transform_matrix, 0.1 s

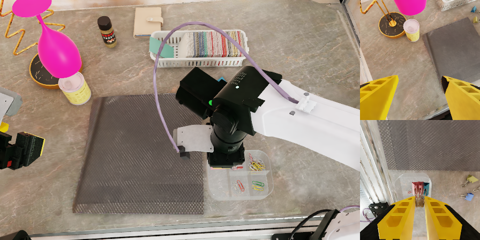R 189 -100 115, 1 2 -100, 100 -5 1, 16. L 235 304 166, 52 -25 -82, -42 -91 1, 80. Camera -21 -11 703, 45 -1 -89, -5 -100 -1
right matrix: 0.048 0.999 0.014 0.189 0.999 -0.049 0.024 -0.100 0.024 0.013 -1.000 0.115; gripper: 0.016
left matrix: 0.744 -0.420 0.519 0.235 -0.340 -0.907 -0.247 0.304 0.575 0.007 -0.818 0.166; gripper: 0.080

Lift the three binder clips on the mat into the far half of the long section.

right matrix: 0.031 1.000 -0.003 0.186 1.000 -0.031 -0.003 -0.104 -0.003 -0.002 -1.000 0.103; gripper: 0.010
left matrix: 0.745 -0.421 0.518 0.235 -0.340 -0.907 -0.248 0.304 0.574 0.008 -0.819 0.166
